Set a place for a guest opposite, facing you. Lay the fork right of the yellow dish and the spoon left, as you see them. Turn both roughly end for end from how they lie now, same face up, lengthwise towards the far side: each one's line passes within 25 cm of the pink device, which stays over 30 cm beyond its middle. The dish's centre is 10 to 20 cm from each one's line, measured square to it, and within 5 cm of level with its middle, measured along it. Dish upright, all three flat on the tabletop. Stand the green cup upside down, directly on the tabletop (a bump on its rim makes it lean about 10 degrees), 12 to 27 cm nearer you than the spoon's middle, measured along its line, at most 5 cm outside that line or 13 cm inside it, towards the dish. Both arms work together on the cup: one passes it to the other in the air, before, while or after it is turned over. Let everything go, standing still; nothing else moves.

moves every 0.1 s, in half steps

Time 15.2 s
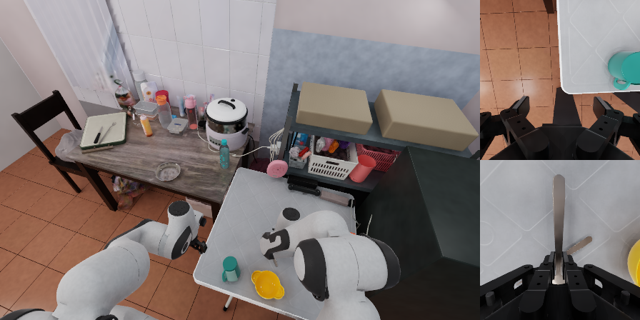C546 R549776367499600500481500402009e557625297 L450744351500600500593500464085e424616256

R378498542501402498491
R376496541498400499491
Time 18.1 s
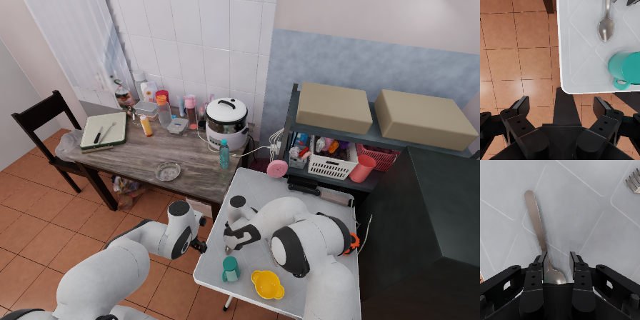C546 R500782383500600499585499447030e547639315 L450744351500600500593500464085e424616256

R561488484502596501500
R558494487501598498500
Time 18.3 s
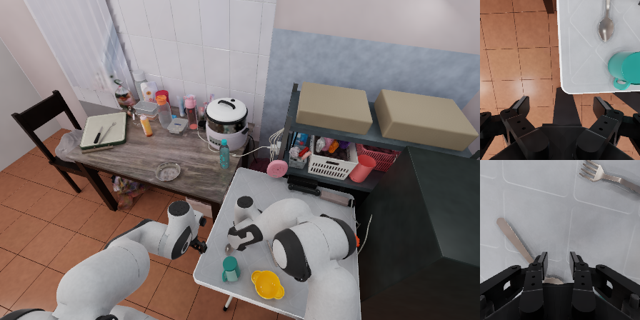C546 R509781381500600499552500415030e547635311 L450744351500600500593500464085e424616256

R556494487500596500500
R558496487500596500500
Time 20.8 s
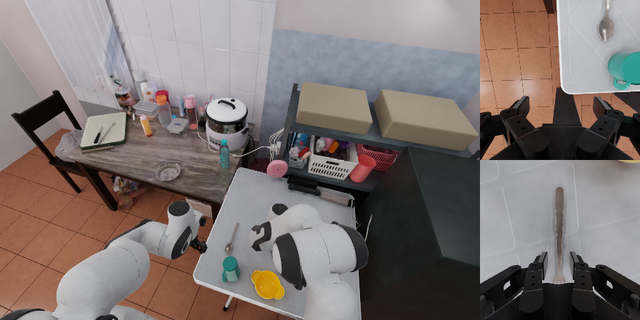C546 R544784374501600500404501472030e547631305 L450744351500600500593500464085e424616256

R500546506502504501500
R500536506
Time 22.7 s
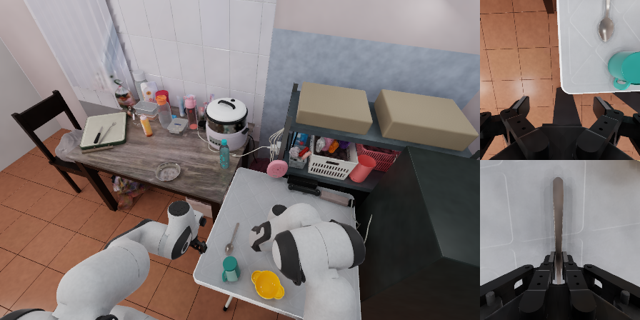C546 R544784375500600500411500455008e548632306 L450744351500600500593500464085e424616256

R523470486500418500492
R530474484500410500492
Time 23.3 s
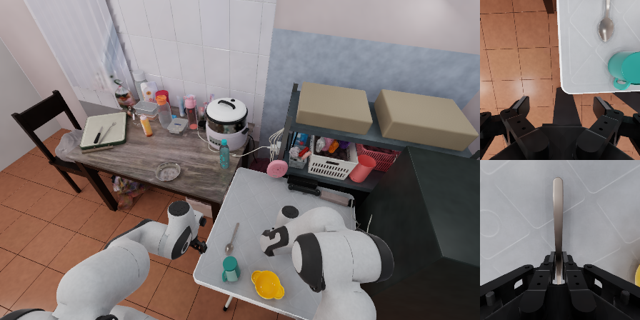C546 R554779369500600499495499400008e558627300 L450744351500600500593500464085e424616256

R533496478502406501492
R535500479502406501492
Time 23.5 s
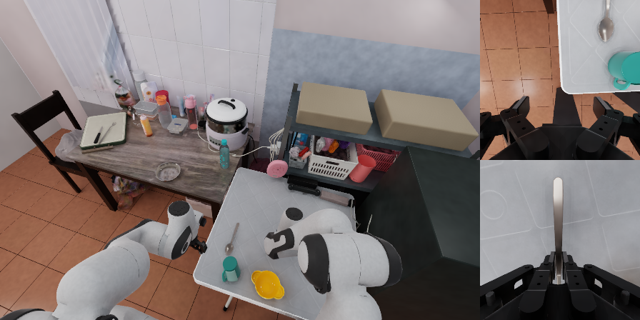C546 R557779367500600500531500405008e561626299 L450744351500600500593500464085e424616256

R535506479500406500492
R535508481500406500492
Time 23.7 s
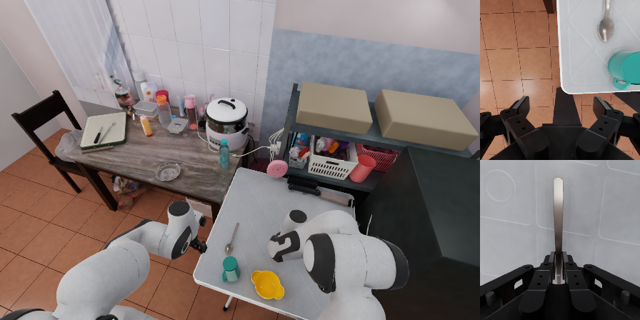C546 R561779365500600500563500422008e564626298 L450744351500600500593500464085e424616256

R528518483500406500492
R523526486500408500492
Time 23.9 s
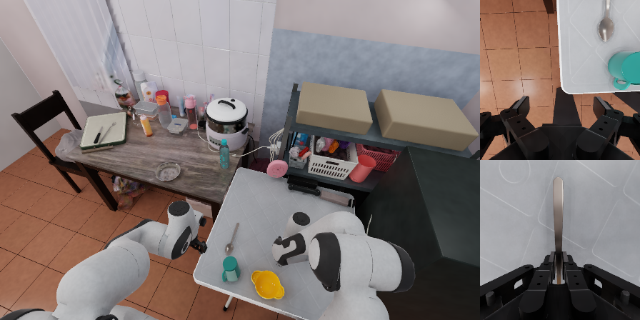C546 R563781363500600500586500449008e567627298 L450744351500600500593500464085e424616256

R515536492500432500492
R511540497500454500492
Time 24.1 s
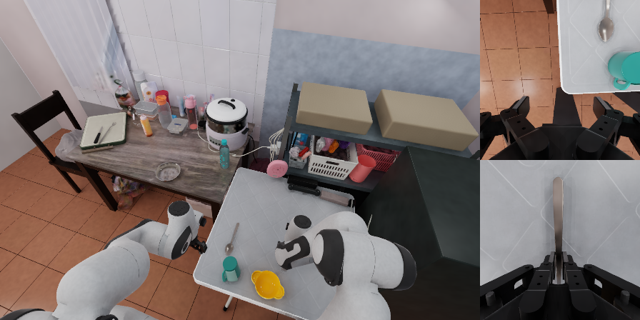C546 R565785361500600500595500470008e570629301 L450744351500600500593500464085e424616256

R506534502500478500492
R503528505
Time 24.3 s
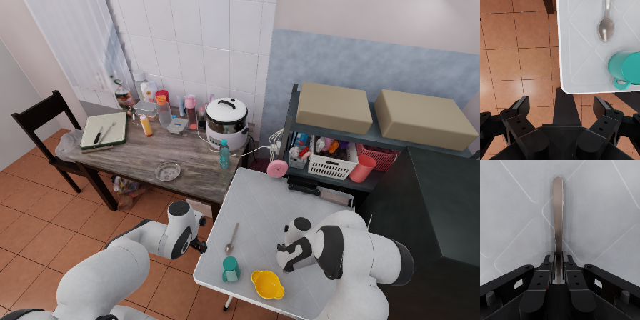C546 R565788361499600499597501476008e572631303 L450744351500600500593500464085e424616256

R503510505501500498522
R499504502501500498522
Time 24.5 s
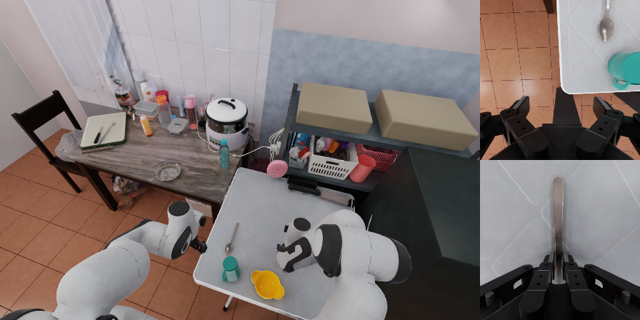C546 R565790362499600499597500476014e572632305 L450744351500600500593500464085e424616256

R501500502501500498520
R504500501501500498512
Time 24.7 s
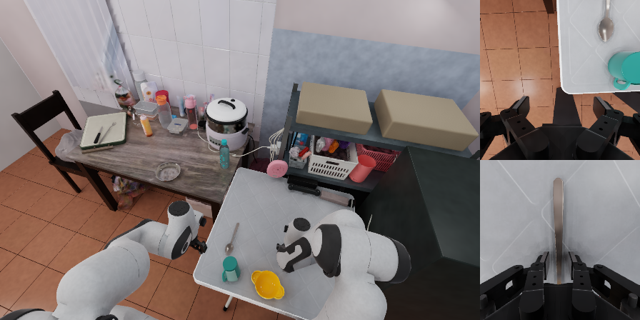C546 R565790362500600500597500476028e572632305 L450744351500600500593500464085e424616256

hold
hold
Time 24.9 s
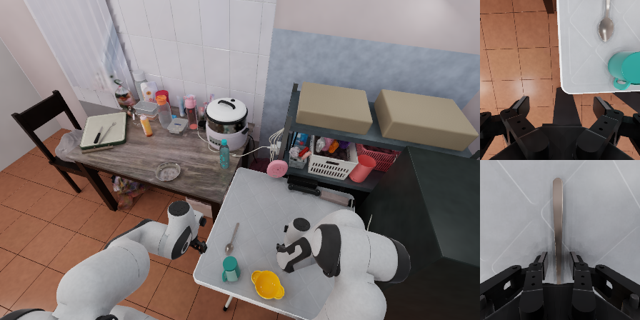C546 R565790362500600500597500476030e571632305 L450744351500600500593500464085e424616256

hold
hold
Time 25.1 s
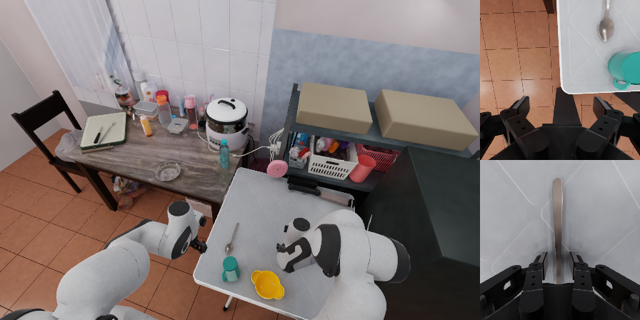C546 R565790362500600500597500476030e571632305 L450744351500600500593500464085e424616256

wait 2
R500482500
R500466500
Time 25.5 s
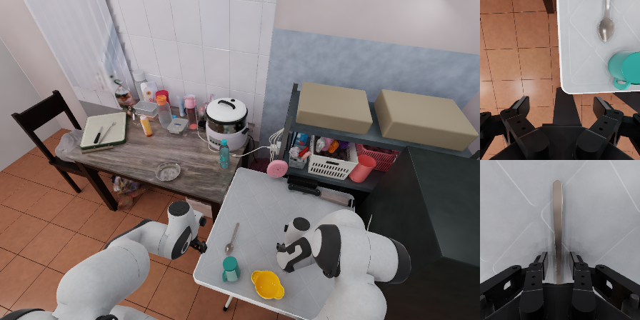C546 R565789362500600500597500475030e571632305 L450744351500600500593500464085e424616256

R495436495497474503512
R493418488492448506512
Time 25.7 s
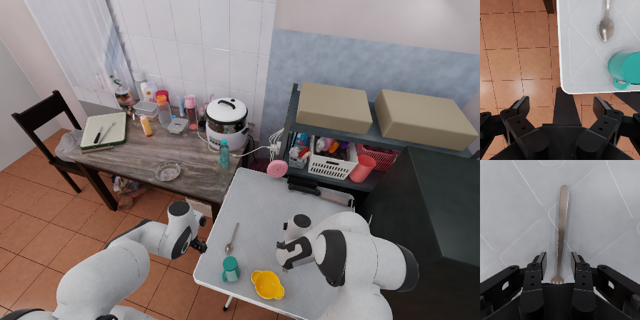C546 R564783362500600500599500484033e571628299 L450744351500600500593500464085e424616256

R484418477491436510509
R482448476493452509500
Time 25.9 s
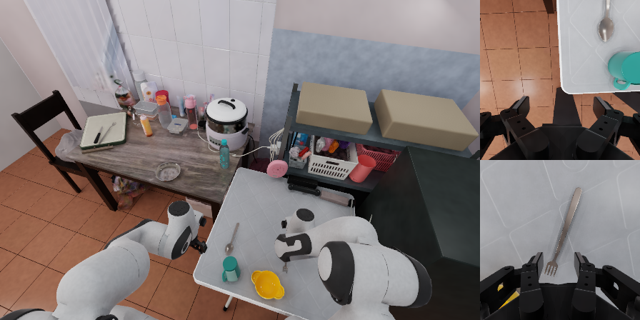C546 R563773360498600496599502511042e569622290 L450744351500600500593500464085e424616256

R471458471493452510500
R481468478495458509500
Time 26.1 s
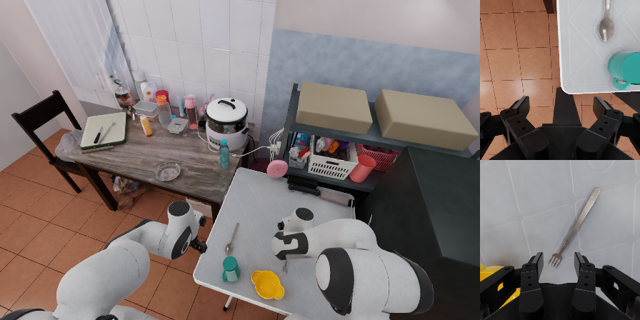C546 R561770358496600493596506528042e566620286 L450744351500600500593500464085e424616256

R463470456494442513500
R438488432493418517500
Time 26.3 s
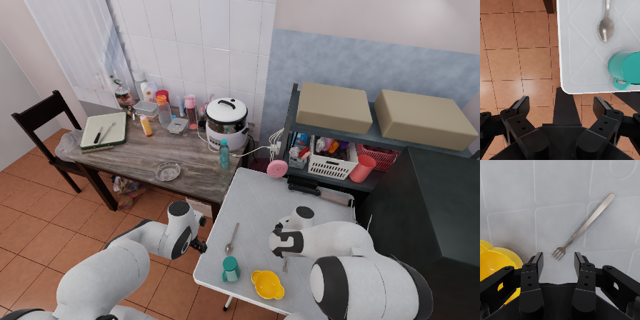C546 R557767353494599490586510550042e561618282 L450744351500600500593500464085e424616256

R427504421493416519500
R440506433497422518500
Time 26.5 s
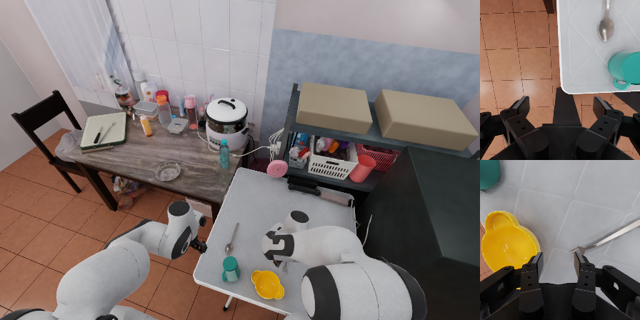C546 R549767345492599485565517574042e556617279 L450744351500600500593500464085e424616256

R457514452498456514500
R471518469500482508500
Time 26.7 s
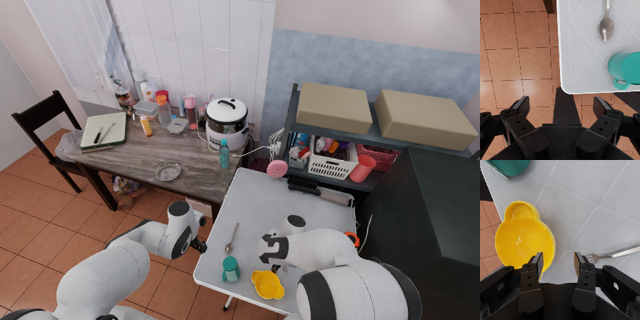C546 R545769341490598483555520581042e554617278 L450744351500600500593500464085e424616256

R489510488501494502500
R493504496
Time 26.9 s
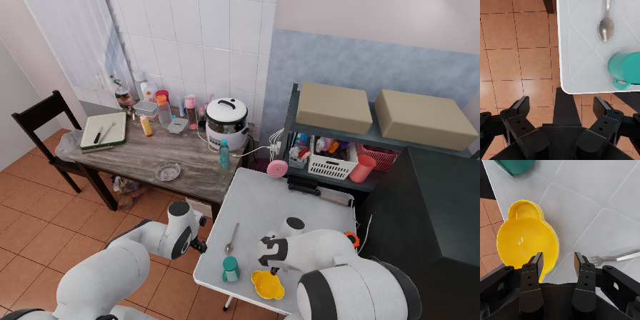C546 R544770340490598483553520582042e554617278 L450744351500600500593500464085e424616256

hold
hold
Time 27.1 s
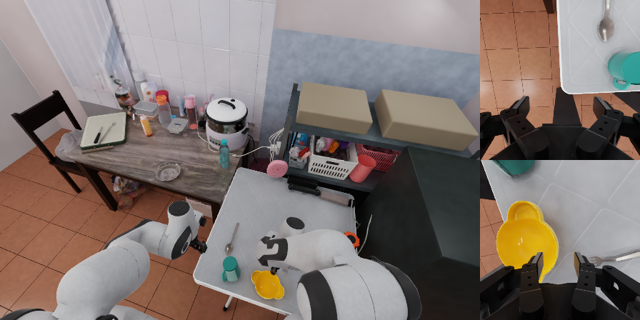C546 R544770340490598484553519582042e554617278 L450744351500600500593500464085e424616256

hold
hold
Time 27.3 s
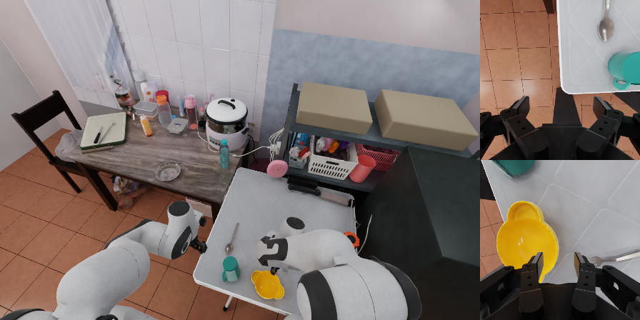C546 R544770340489598484553520582042e554617278 L450744351500600500593500464085e424616256

R499514496
R498528493500502500500
